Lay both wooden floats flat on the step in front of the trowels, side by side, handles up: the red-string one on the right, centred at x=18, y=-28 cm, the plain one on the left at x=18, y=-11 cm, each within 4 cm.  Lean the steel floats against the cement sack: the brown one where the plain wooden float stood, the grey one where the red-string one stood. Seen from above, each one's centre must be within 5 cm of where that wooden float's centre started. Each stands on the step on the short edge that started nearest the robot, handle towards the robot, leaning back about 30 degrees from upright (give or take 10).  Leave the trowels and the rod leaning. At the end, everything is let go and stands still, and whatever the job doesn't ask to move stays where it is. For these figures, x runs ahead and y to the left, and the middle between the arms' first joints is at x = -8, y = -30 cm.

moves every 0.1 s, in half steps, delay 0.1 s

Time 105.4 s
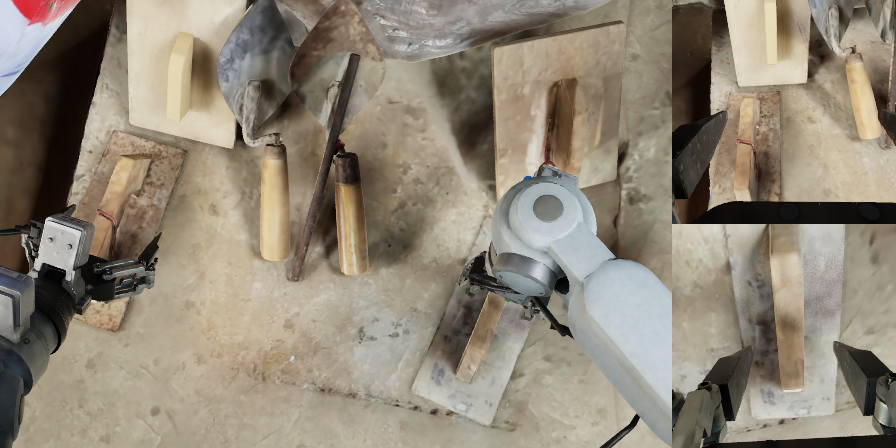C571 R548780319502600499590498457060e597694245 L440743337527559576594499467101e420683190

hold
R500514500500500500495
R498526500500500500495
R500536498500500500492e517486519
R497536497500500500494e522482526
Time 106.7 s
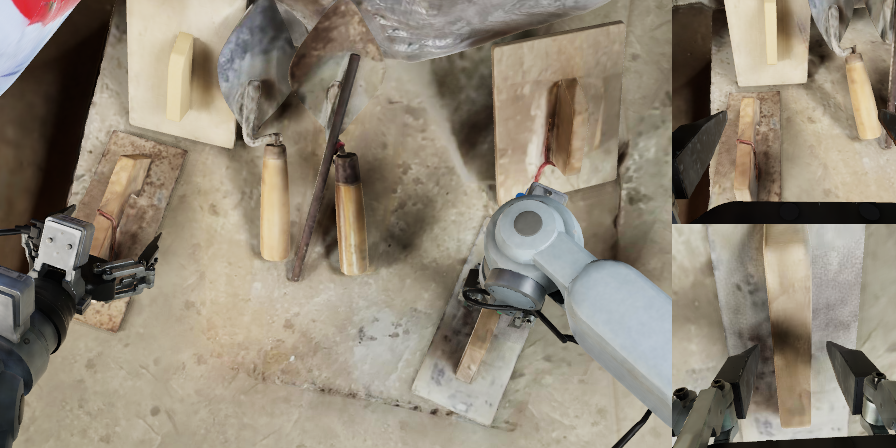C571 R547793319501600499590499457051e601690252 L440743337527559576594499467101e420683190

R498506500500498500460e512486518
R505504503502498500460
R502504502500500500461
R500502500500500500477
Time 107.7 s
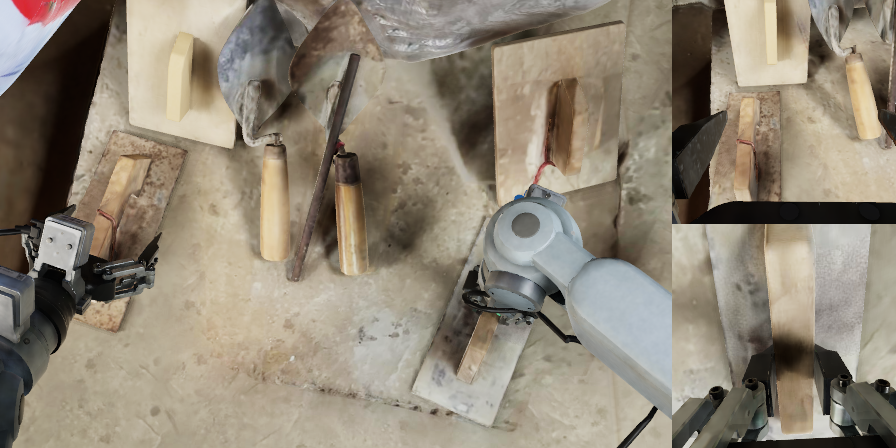C571 R548792318501600499591499459024e604687254 L440743337527559576594499467101e420683190

R509486486500474500490e536472514
R511492487502468500490
R511496485502468500490
R507498486500472502490
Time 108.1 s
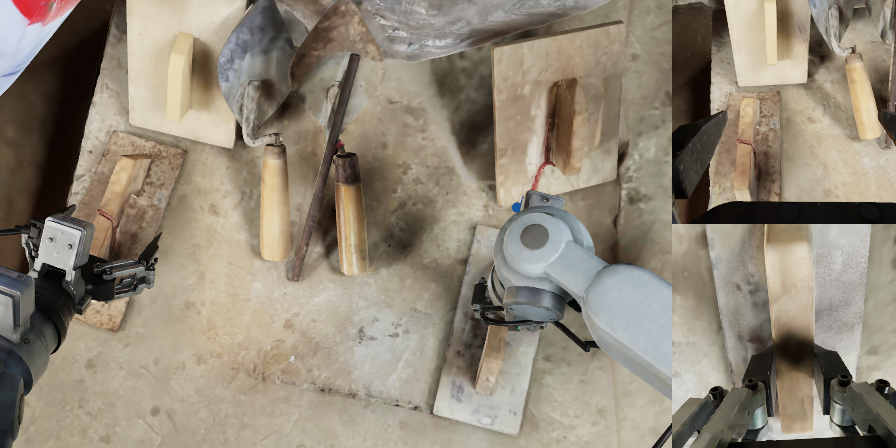C571 R551791314501600499598499481024e610683256 L440743337527559576594499467101e420683190

R505496493500480502490e526470523
R505500497502486500490e521468530
R506504501502486498490
R502506498500490500490
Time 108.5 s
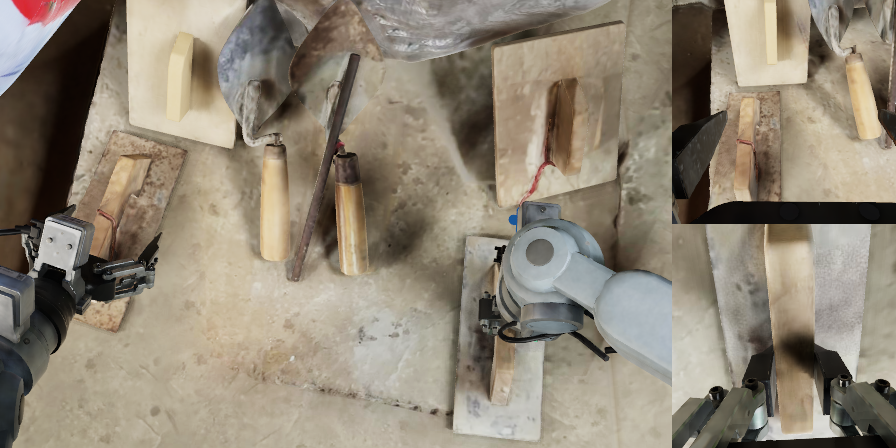C571 R552792312501600499600499491024e613679259 L440743337527559576594499467101e420683190

R500506500
R501504504e506480525
R501504504502500500535e507476531
R501502506502498498534
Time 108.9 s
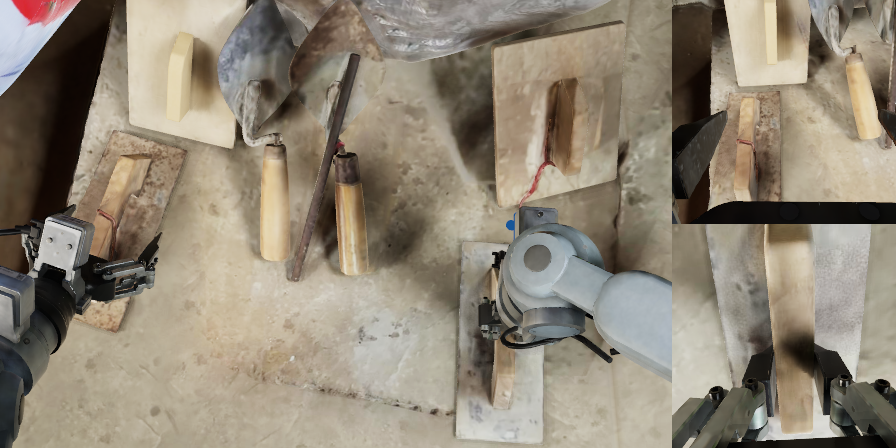C571 R552793312501600500600499492038e614677261 L440743337527559576594499467101e420683190

R500502502500498500529
R498502500500500500510
hold
hold
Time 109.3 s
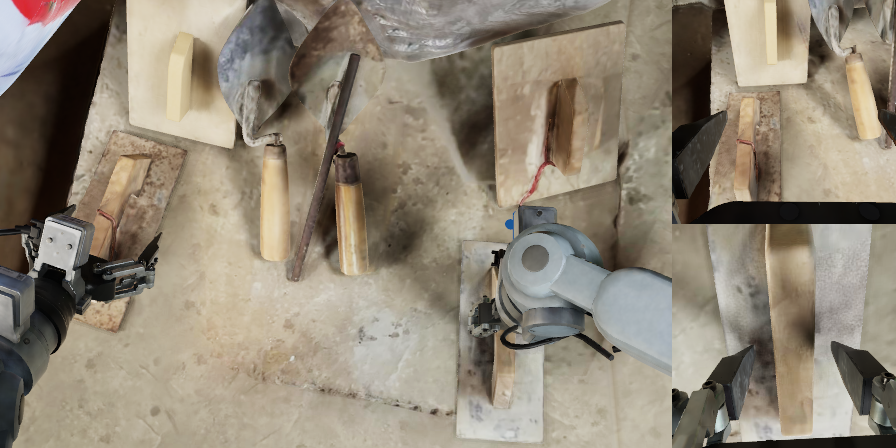C571 R552793313501600500600499492057e614676262 L440743337527559576594499467101e420683190

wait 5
R500480500 L501502506
R500462500 L503506512502500500500
R500440508502500502500 L503512522504498499494
R501428514505498503500e533462511 L502518528506498499494
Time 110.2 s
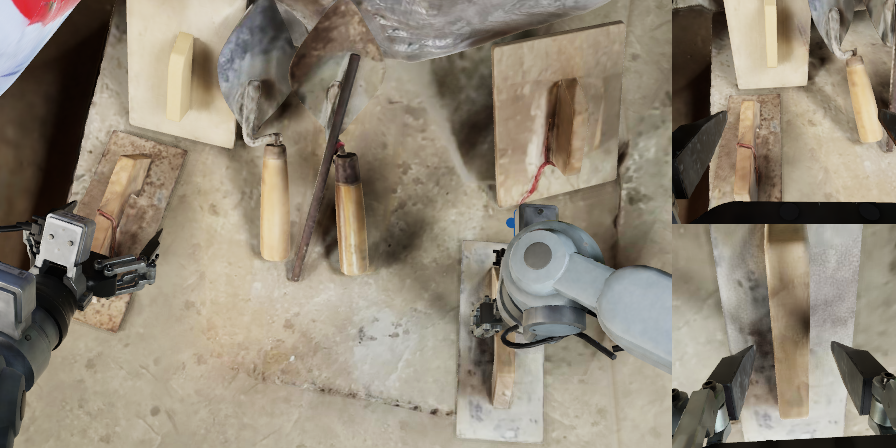C571 R552787312502600499600498492057e617674263 L440744339527557577595499467100e421685192

R499436515507498503500e530460514 L506514525506500499495
R509448529515496501500 L506520536506498501493
R515452540521494503500 L507526550508498500494
R525460554530494504500 L510530555510498498490
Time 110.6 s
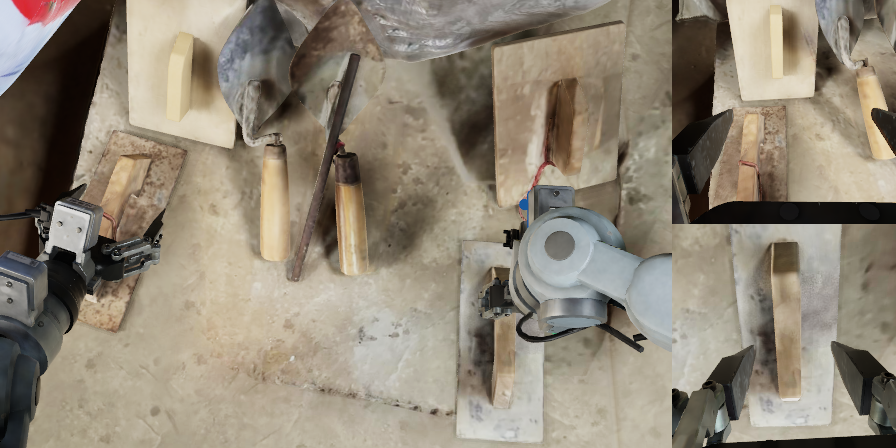C571 R554776318500600509600500495057e623668263 L442747347527552581595501468092e423688197

R526468562534494505500 L507532556510496498493
R513482532519496504500 L505522532504498499495
R516488527517496502500 L505522532504498499493
R519482547528492504500e527478482 L507524548510498500494
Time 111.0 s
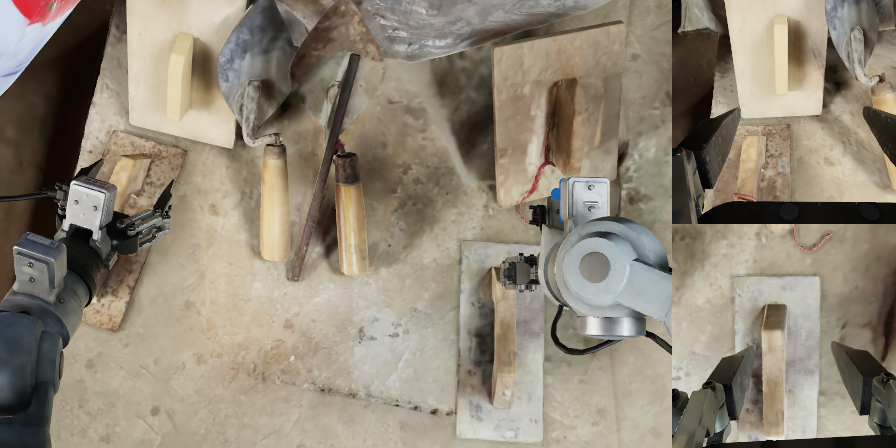C571 R557771329497596529600504499057e629663259 L443751356526548584595502470084e426693205

R521488530519496502500e520480487 L508520533506498499500
R521488530519496502500 L505524532504498499493
R520478553530492506500 L504526546508498498493
R524486532517496502500 L508520533506498499495
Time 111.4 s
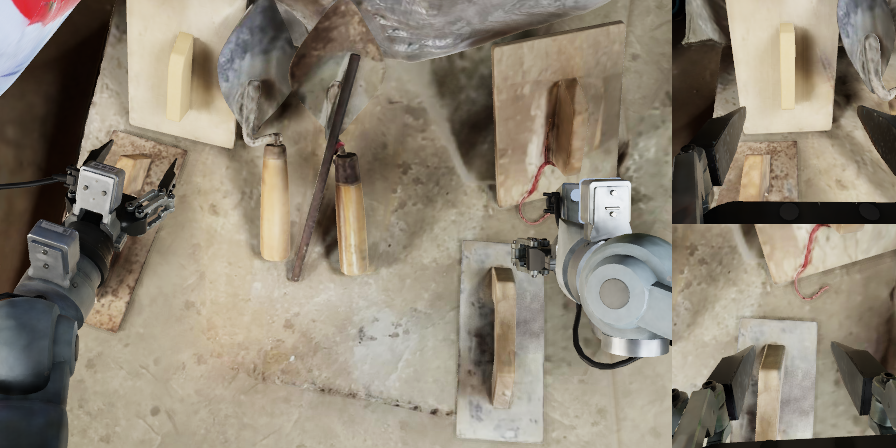C571 R562766339493588547600506504057e632660256 L444755364525542587596503471075e429696212

R522492526517496502500 L505522532504498499493
R522482550528494504500 L508526545508498498494
R525492529516498500500 L506520534506498499500
R523492530516498500500 L505522532504498499493e500504537
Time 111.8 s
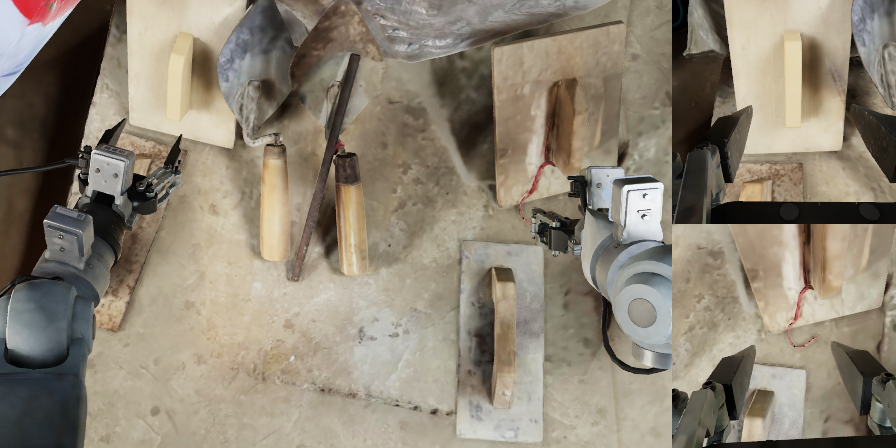C571 R566764346491581558600506507057e635658252 L445759371525538589596503472069e431698220

R520484543526494504500 L505522540508498500494e500504545
R526492531519496502500e505504478 L506520534506500501495
R523498521513498501500e502508481 L503520522502500500494
R514492526515498503500 L504514518502498500495
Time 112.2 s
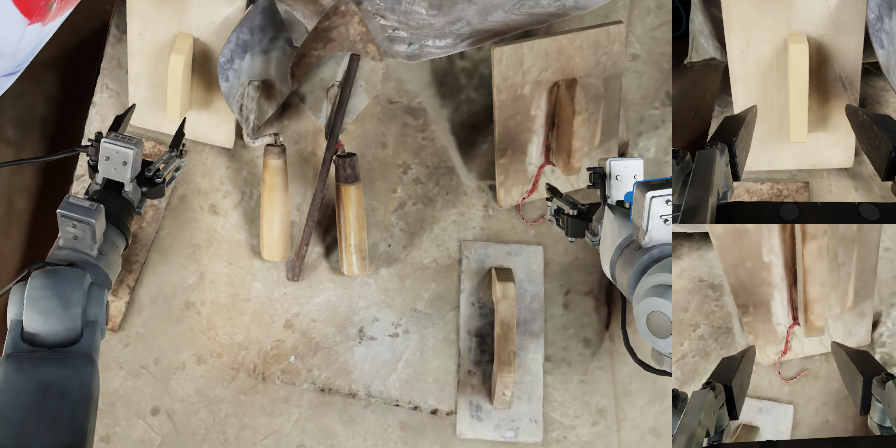C571 R569761353486571569599508512057e636658250 L445762378524534591596504473062e432699226

R518490527515498501500 L506510517
R517494519510498500500 L505510513502500500500
R514496515508498500500 L503506512
R510498510 L503508505
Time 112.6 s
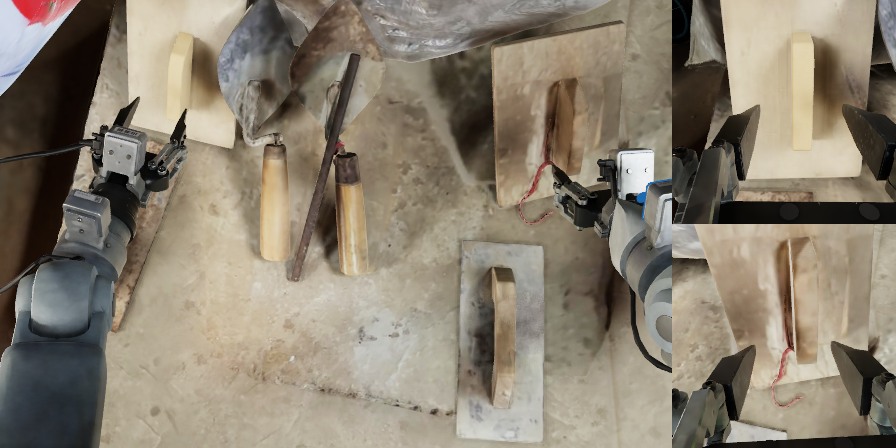C571 R571759359484564575599507515057e636659249 L446763381523532592596505474059e433699230

R510498508504500501500 L505504505e490496510
R509496510506500501500 L506504507502500500500e488496511
R509496512508498500500 L502504508
R507496513506498501500 L501508506
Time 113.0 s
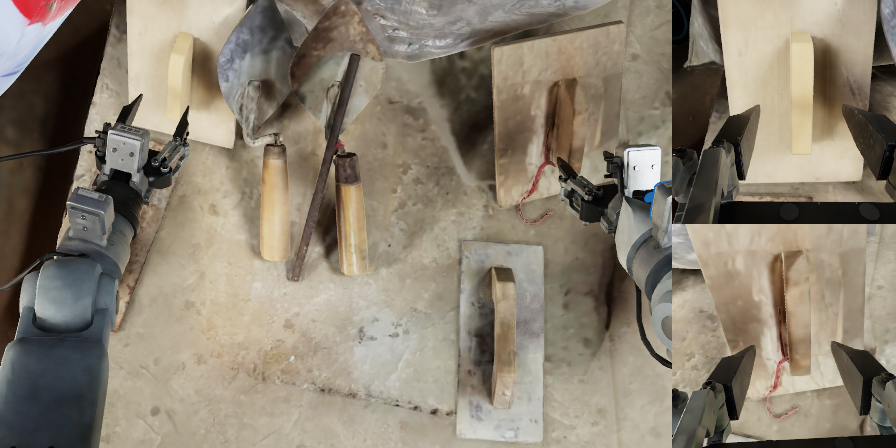C571 R573758361484560578599507516057e636659249 L447764382523531592596505474059e432699232

R505500505 L499504504
hold
hold
hold
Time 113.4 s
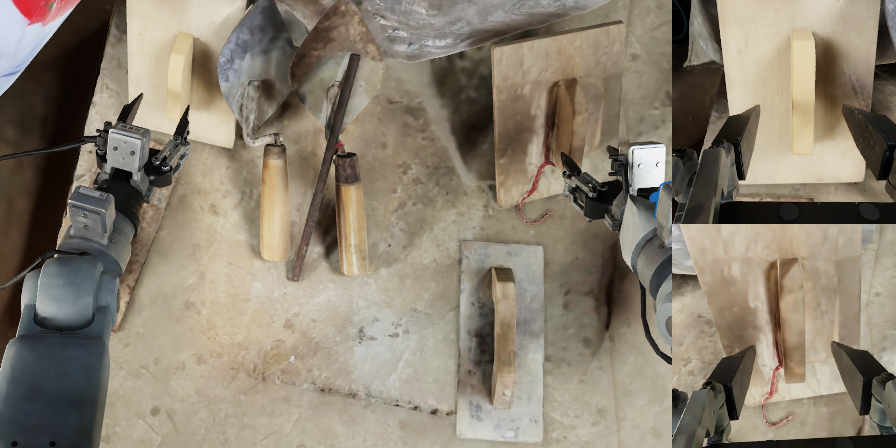C571 R573758362483560578599507516057e635660249 L447765383523531592596505474059e433699234

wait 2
R498504509 L502502508
R497510515 L505504515
R494520530502500500495 L511508530502500500493
R496524538502500500495 L514512536502502500493
R500516529 L510512526500502500495
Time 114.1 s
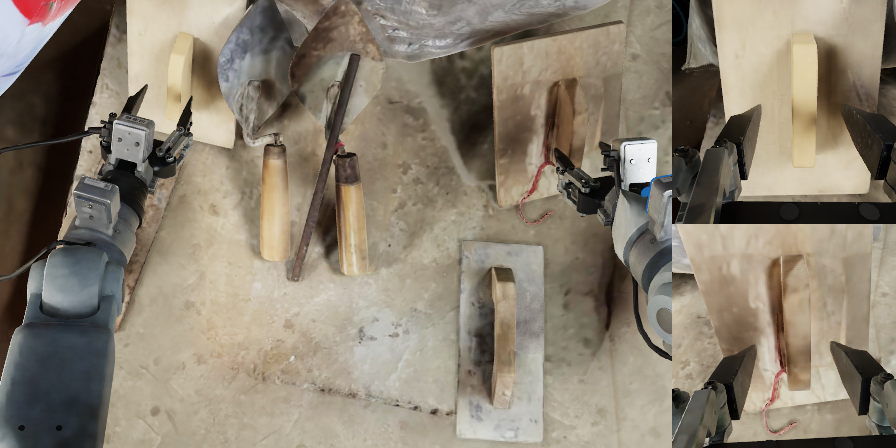C571 R571762366483560578598507517054e633662251 L448766388524530592596505474054e434699238

R504512526 L507510521500500500495
R502512526 L509510521
R497510523 L510508518e498494527
R502510520 L505506515e493494522
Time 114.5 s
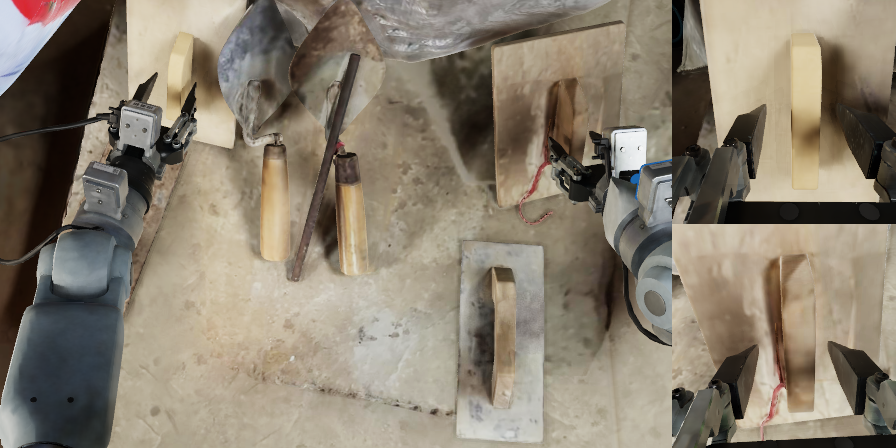C571 R571765370483559579598507516053e630665254 L450767392524530593597504474050e436699244

R502508516 L505506511
R501506514500500500495 L503506512
R499506515500500500495 L503504512
R501506514 L504504509
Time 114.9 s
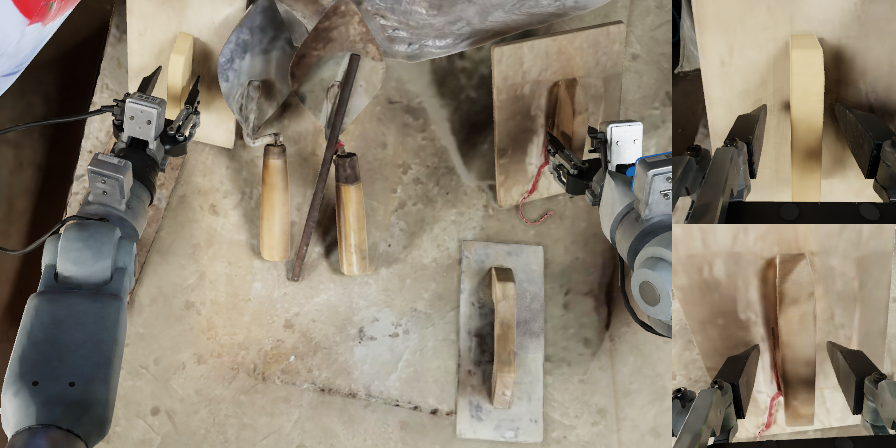C571 R571767373483559579598507517049e628666256 L450768395524530592596505474050e435698248

R501504512500500500460 L504504507500502500460
R502502510500500500460 L503504505500502500460
R501500506500502500464 L502502502500500500461
R499498504500502500480 L502502500500500500479
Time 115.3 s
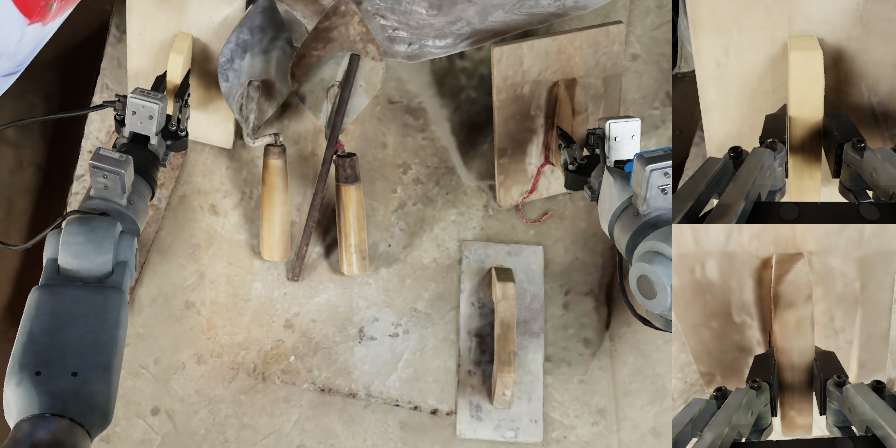C571 R571767374483559579598507516021e627667257 L451768396524530592596505473019e436698249

R499498504500500500480 L502500500500500500481
R499498504500500500480 L502500498500500500481
L502500498500500500481
hold
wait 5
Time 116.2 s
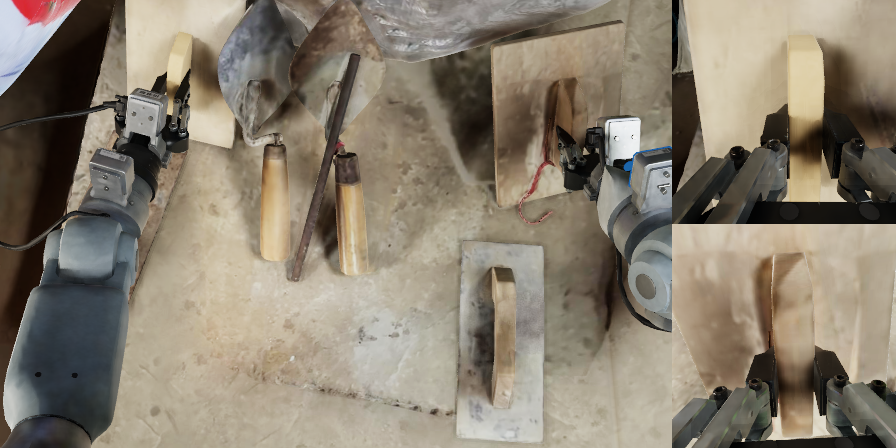C571 R571767374483559579598507516021e627667257 L451768395524530592596505473019e435698248

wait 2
R500494502 L496496501501500506490
R500492502 L490492502502500510490
R500486500 L480482504504500520490
R500480498 L473474506507500529490
R502470500 L475470508509500531490
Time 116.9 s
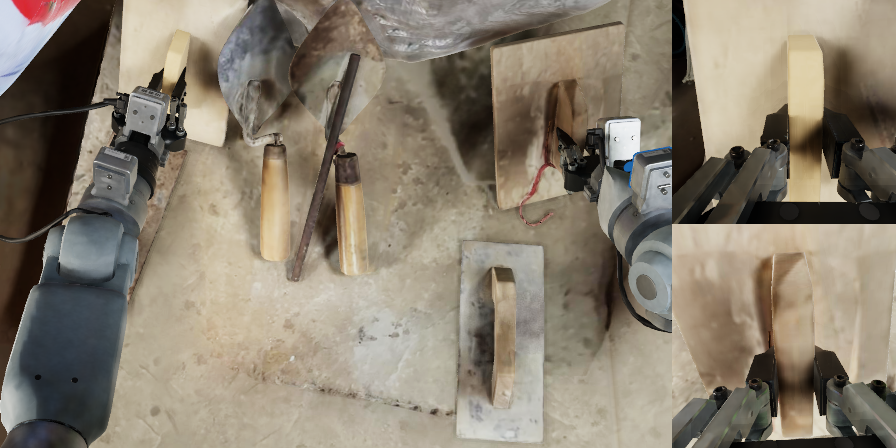C571 R571767373483560578598507516021e628666256 L448766396520530593595519473019e434697247

R502464500 L477468507509500529490
R502458500498500500490 L479468507509500529490
R502454498496500501490 L481464506509500529490
R502448500498500500490 L483460506508500527490
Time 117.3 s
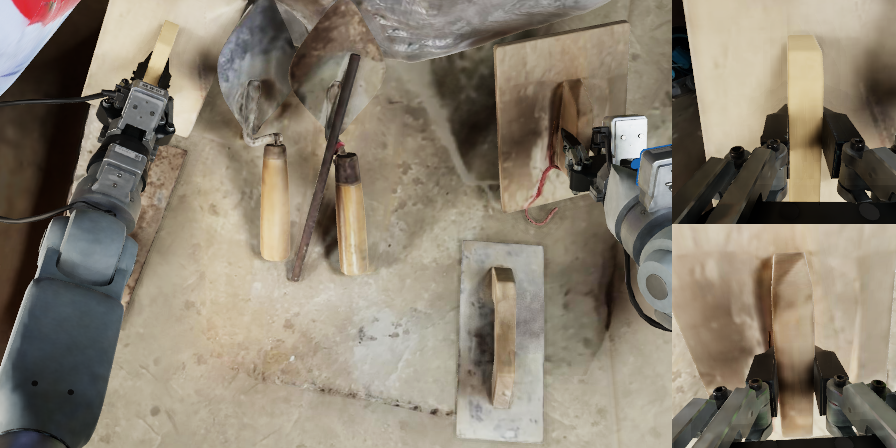C571 R572760370483563576598507516021e632662255 L443760397513529595587542475019e429697244

R502448498496500499490 L485456507510500526490
R499448496 L492450508508500517490
R498446498498500500490 L499448504504500507490
R499452496496500501490 L499444504
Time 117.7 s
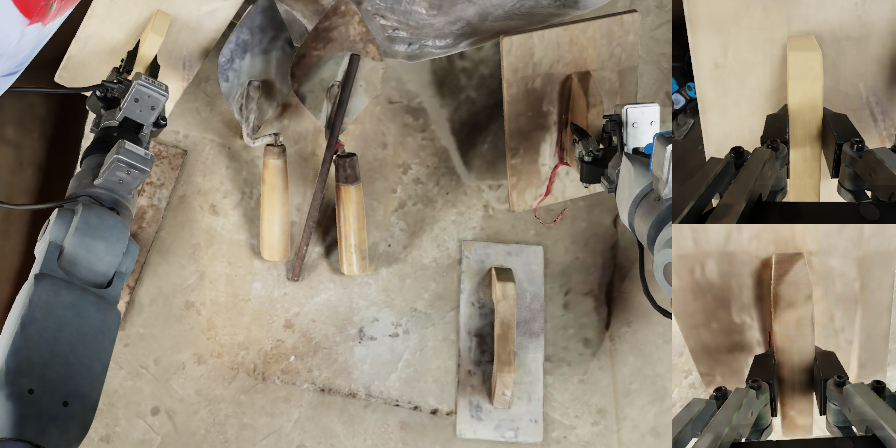C571 R572752368484566573599507516021e636657253 L442752397510528596582552477019e426696242

R500454498496498501490e515486486 L499442504
R500462502e509492488 L497452505
R501472504 L497462505
R500488500 L497478505
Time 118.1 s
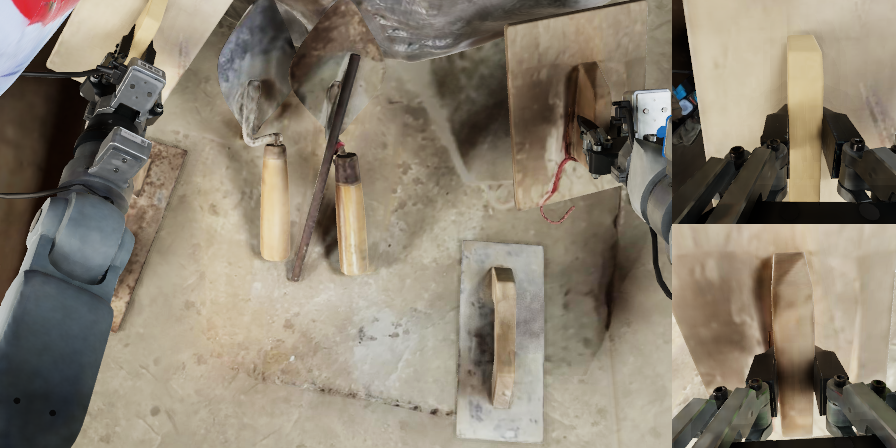C571 R572747368483567572598507517021e637655252 L442745397510527596582552477019e424695240

R502492502 L495488505
R503494503 L495492503
R503494503 L495492503
R501494504 L495492503
R501494504 L495492503
R503494503 L495492505
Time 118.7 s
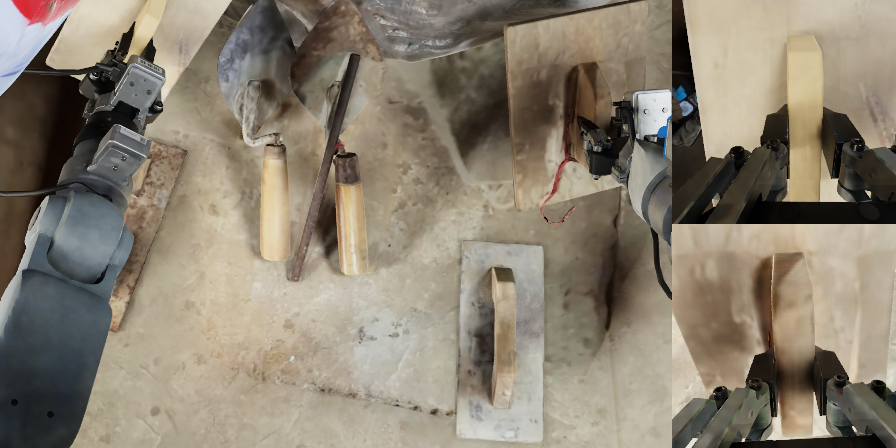C571 R572747367483567572598507517021e638655251 L442745397510527596582552477019e424695239

R503494503 L497494505
R501494504 L498494502
R501494504 L498496502
R501494504 L498496502
R503494503 L498496502
R503494503 L498496502
R500494502 L498496502
R500494502 L498496502
R501496504 L498496502
R503496503
R503496503
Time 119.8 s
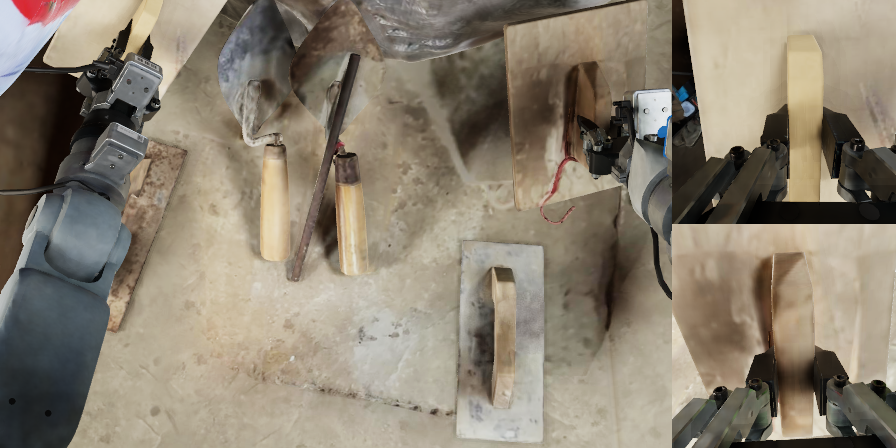C571 R572747367483567572598507517021e638655251 L441744397510526596582552477019e423695239

R500496502
R500496502
R492500492496502499490 L498502484495498497490
R483504479492504500490 L493502469488496494490
R463508463488504501490 L488504449482492492490
R454512451484504500490 L488502437479490488490
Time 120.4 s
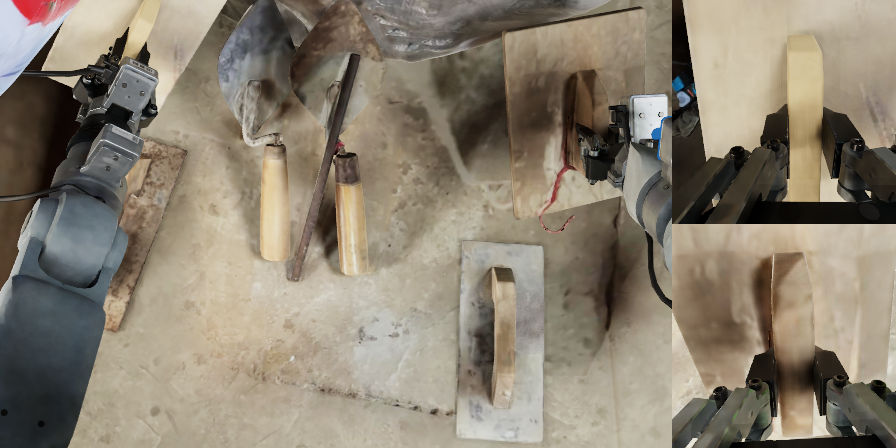C571 R570748363486572568599507513021e637656252 L439745392507534594585547477019e422695235

R457510456486502501490 L494498446483492489490
R458508458488502501490 L494498446484492491490
R458514452485506499490 L492504438479492490490
R454512453486504501490 L493504444482492492490
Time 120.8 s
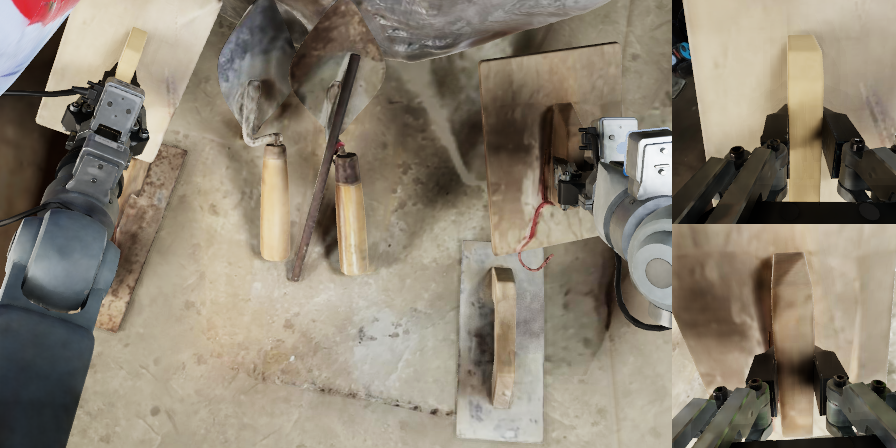C571 R563752353489579560599507508021e635658253 L438746380504547588590537476019e420694225

R453512453484502502490 L497504443484492491490
R458514450483504498490e478532501 L504508436481492490490
R457512456485504499490e478532501 L507512439482492492490
R454512453484504502490 L513514442482494494490
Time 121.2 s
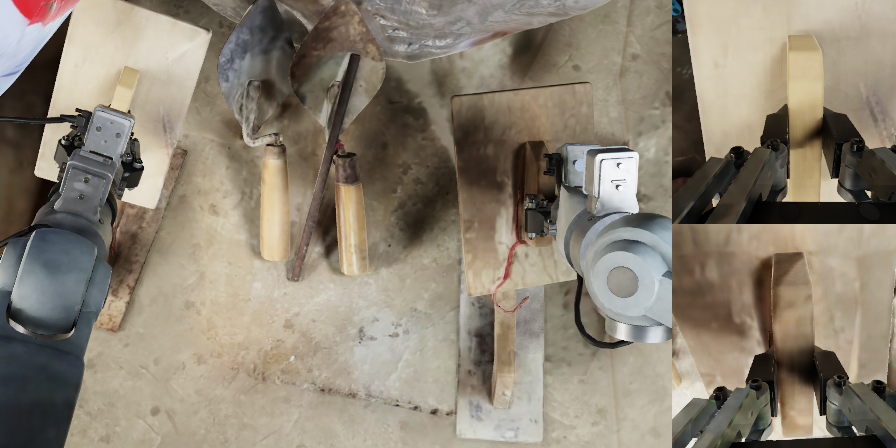C571 R554756343491586550600508505021e631663254 L437748368502558581593528477019e420693218

R461512454484506500490 L518518436480494494490
R459512454486504501490 L520518436483494496490
R459514454486502501490 L525520437485494495490
R463514453485504499490 L526524435483494496490
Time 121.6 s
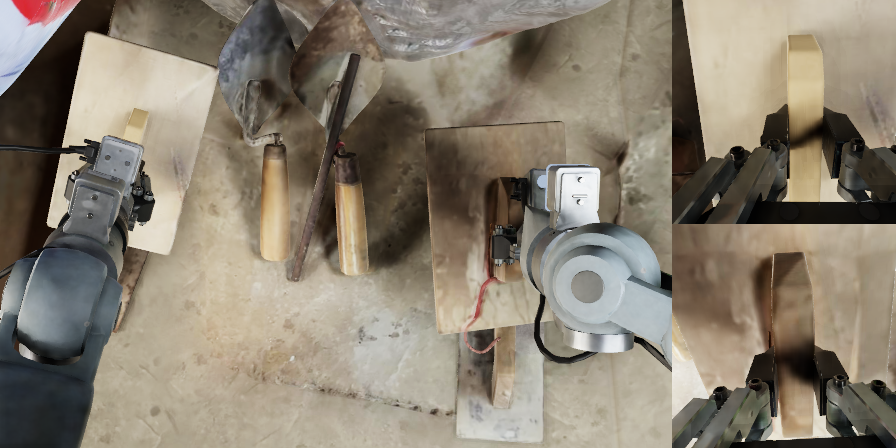C571 R546759332494592539600507499021e626668256 L441752354501569572595521479019e418691213

R458514452484504500490 L528526432481494496490
R471508472490502500490 L519514459489496498490e410452518
R474508475492502500490 L520520452486500503490e419452524
R473514461487506499490 L533528437483498498490
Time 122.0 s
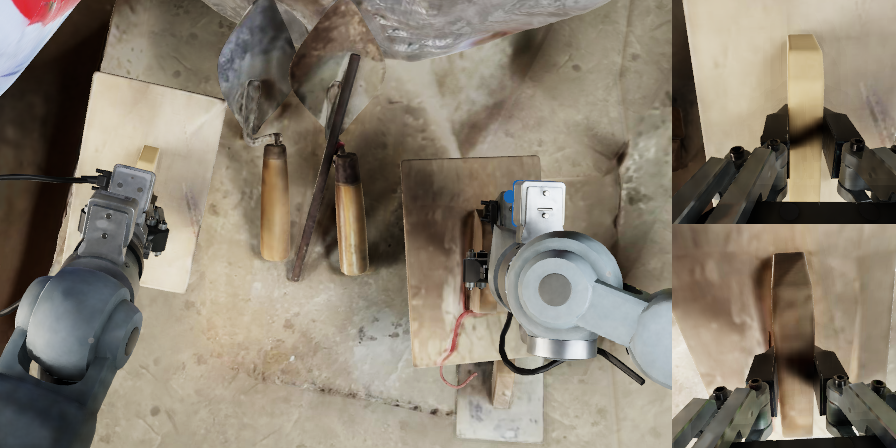C571 R540762325495595530600506496021e621672258 L445756344500576565597516482019e409685213

R458516450484504500490 L534528433481498498490
R475510471490502500490 L523518456487500499490e460470521
R477510472492502500490 L521518458490500500490
R472514459485504499490 L524522445485496499490
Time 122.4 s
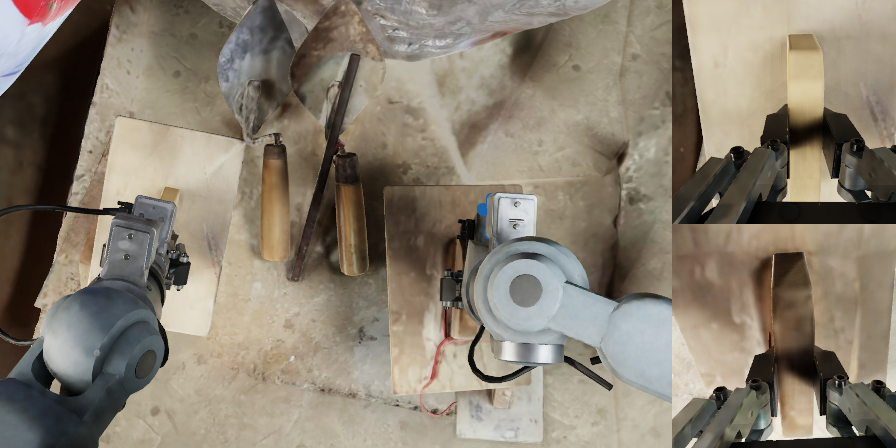C571 R536764319497597524600505493021e617675259 L448758336499581559597514482019e401680217

R457516448484504500490 L535530428481496496490e477482516
R475510471492504500490 L520518454487500499490e474480520
R476512468490504500490e482502519 L517514459490500500490
R470516458485504499490e477502524 L524522445485496499490
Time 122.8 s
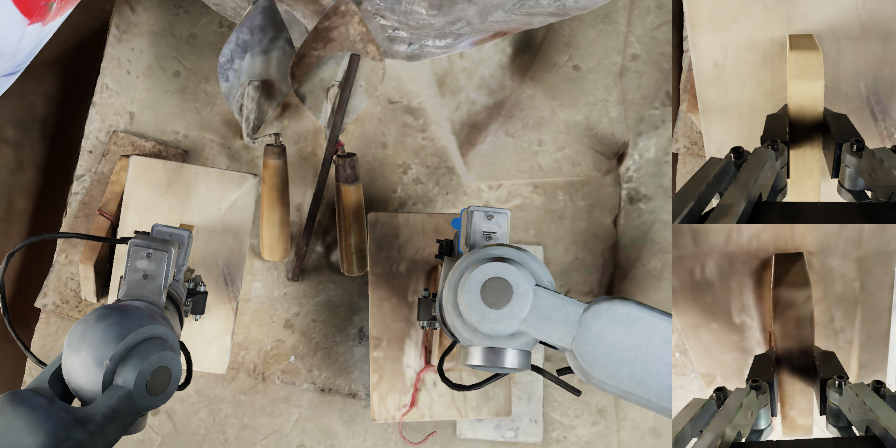C571 R529767309497599513599505488021e611679262 L454763324499587549598510484019e398677219

R461516454483502498490 L535530428481496496490e497498505
R477510472489502498490 L522520452487498497490e486488518
R480512474491502498490 L517516459487498499490
R474516459487504499490e477500524 L523522446485496499490
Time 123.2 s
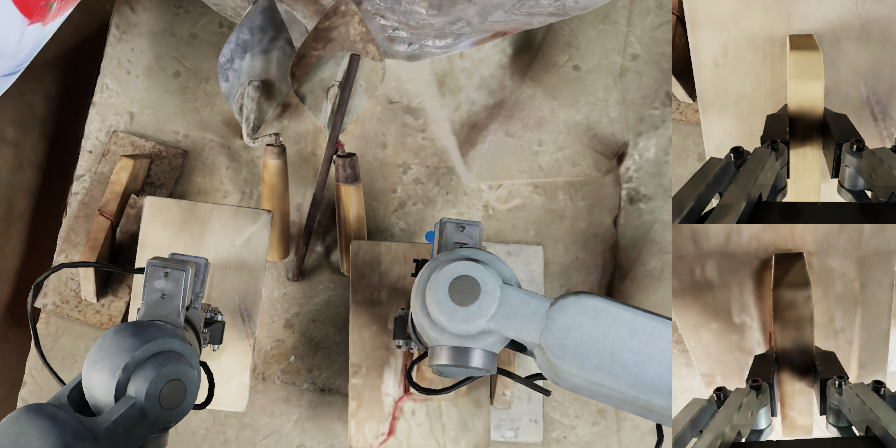C571 R524769304499600506599502486021e607680265 L457767315499591541599507487019e398677220

R459518448484504500490e472498529 L534528431483496496490e501502504
R480510474491500498490 L521522450487498497490e486488520
R483516481494502499490 L515520458488500501490
R479526472489504498490 L521526446485498499490
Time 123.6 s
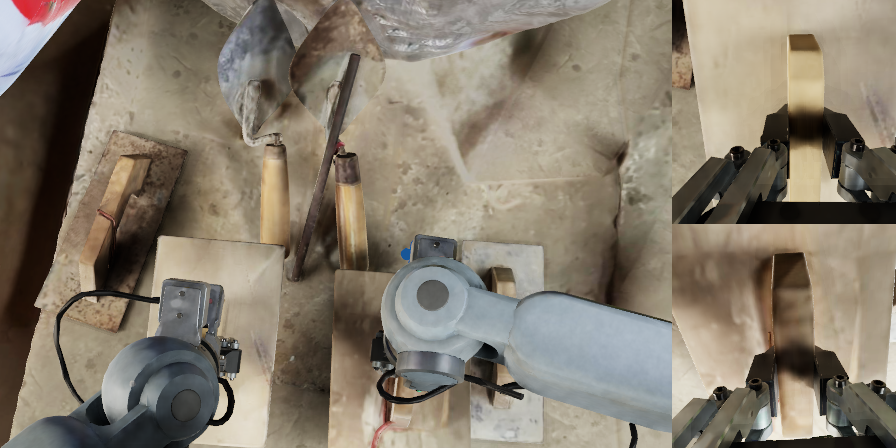C571 R518773296498600496599501483021e602680268 L463771304501595531599503489019e398677221

R473530463487502499490e473498525 L530534434483498496490e503504512
R479542472492502500490e477494526 L522550444485496497490e499502523
R492550492 L512556462490498500490
R498542492497500497490 L509550469490500502490
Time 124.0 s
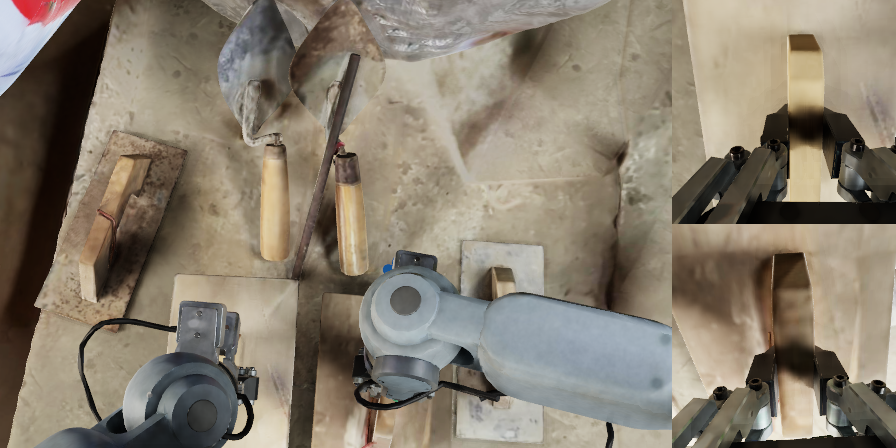C571 R514780292498600492598500481021e598681270 L467779296502597523600500492019e398678223

R498534490 L508544480494500501490e500502529
R497530495e491496512 L504540491e490494539
R499526496e493492514 L496538493
R502520500 L500532490
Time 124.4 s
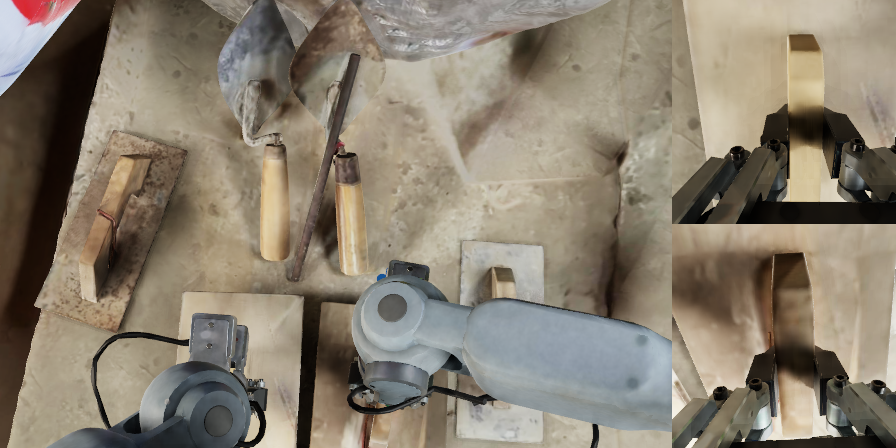C571 R513786290499600490598499481021e595682271 L468786294502598521600500492019e399679228

R500514500 L500526492
R500512500 L503520493e494494528
R500512498 L501520494e491490535
R499512496 L497520495
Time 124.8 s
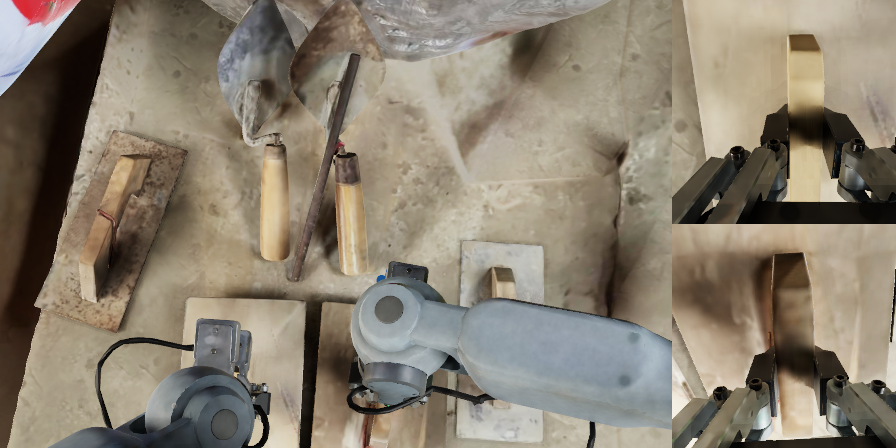C571 R513789291499600491598499481021e594681272 L469790294502598522600500493019e399679231

R499512494e498492511 L498520492
R499510494500498500538e499492513 L500516492498502500539
R502506500500498500538 L501512494498502500539e496494517
R500502502500500500532 L500508492498502500533e496494517
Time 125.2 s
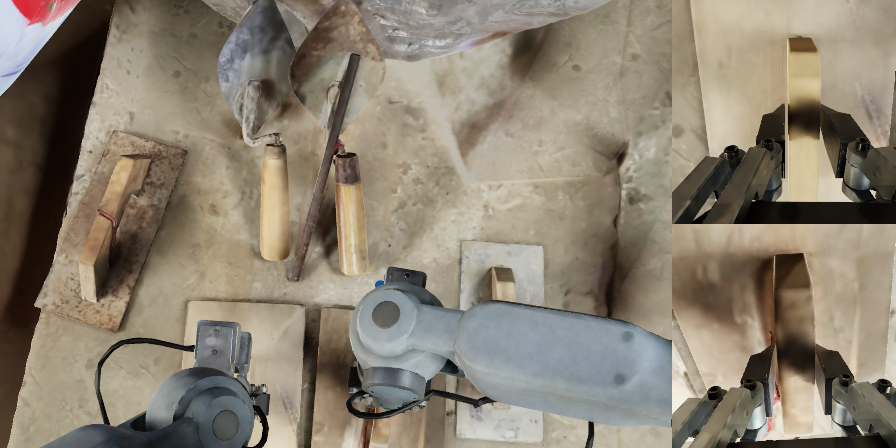C571 R513790290499600490598500482051e594681273 L469791294502598521600499492048e399678233

R502502500500500500512 L496508491498502502515
L498508490
L498506490
L498506490
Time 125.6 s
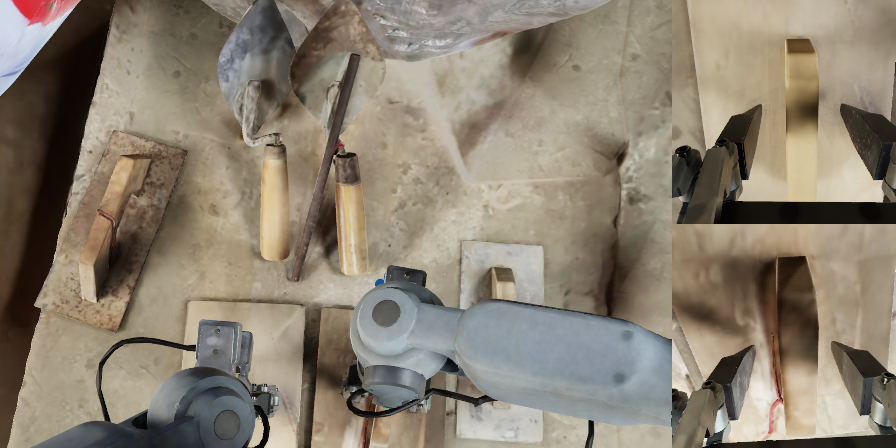C571 R513790290499600490598500482057e594681273 L469792294502598521600500492057e398678235

L498506490
L498506490
L498506490
L499506494
L499504494
L499502496
hold
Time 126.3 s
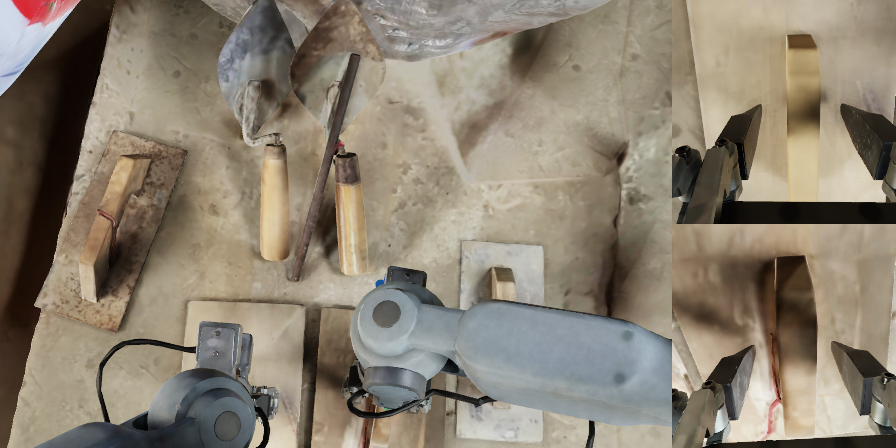C571 R513790290499600490598500482057e595680273 L468792293501598521600500492057e397677234

hold
R500488500 L499482494
R500476502 L500462490
R501452506 L498432492
R500434510 L493412497
R504434516 L479432525503504497500e460450521
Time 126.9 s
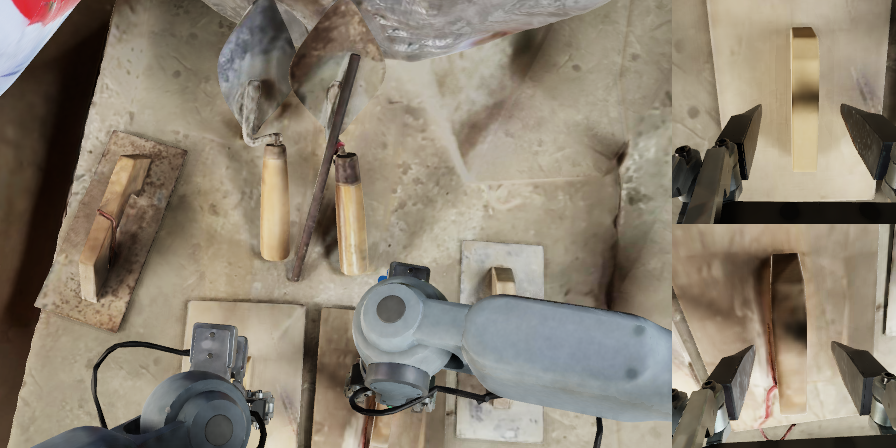C571 R514781291499599490598499482057e597677275 L466779292501598520600500491057e393672235

R508442519 L470460550503506495500e464452533
R509460514e516468525 L467480546
R516478517502498500500e516466525 L466492549502504500500
R532492522504496499500 L461500556502506498500
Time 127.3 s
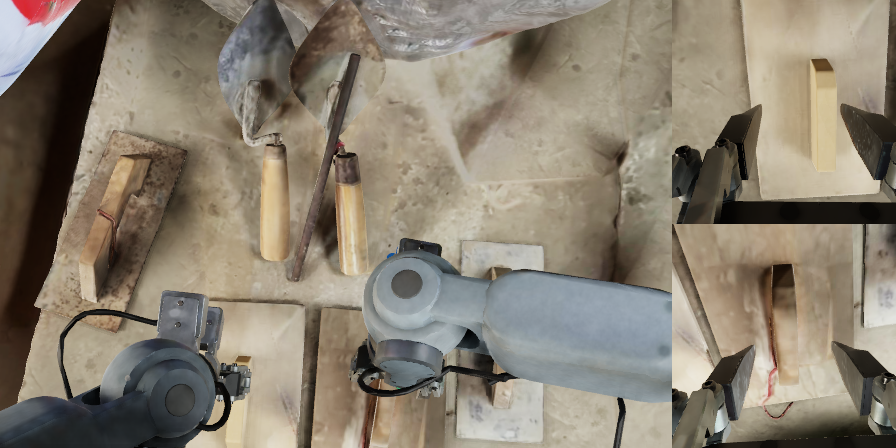C571 R515774293499600491598500482057e601673277 L462776299504598520599498487057e388665239

R540496522504496499500 L448500569504504499500
R525498513 L465500545e489474531
R526502515e515476511 L467500542502502502500e490472535
R537508520504496499500e521472512 L464502549500506500500
